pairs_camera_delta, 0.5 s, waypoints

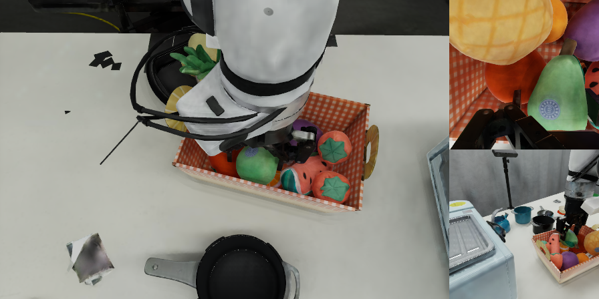R 45 14 518, 3 41 91, 98 16 -11, 69. Camera 555, 0 -45 -89

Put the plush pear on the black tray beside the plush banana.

position x=+0 y=+1 z=+1 rotation rx=+0.4 ry=-0.1 rz=+0.1
